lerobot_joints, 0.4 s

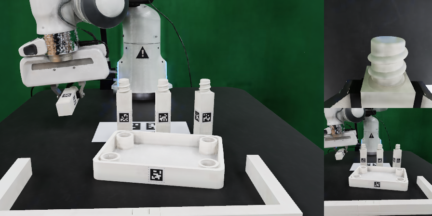R joints -18 9 -18 -170 30 169 -17, 193 -188 60, -9 12 -99, 8 99 11, 30. Camera 1014 -67 261, -95 12 -28, 12 99 1
{"j1.pos": -18.0, "j2.pos": 9.5, "j3.pos": -17.8, "j4.pos": -169.7, "j5.pos": 30.2, "j6.pos": 169.4, "j7.pos": -17.5, "grip.pos": 37}

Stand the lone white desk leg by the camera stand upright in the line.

{"j1.pos": -6.3, "j2.pos": 10.7, "j3.pos": -29.6, "j4.pos": -155.2, "j5.pos": 9.1, "j6.pos": 139.9, "j7.pos": 4.7, "grip.pos": 0}
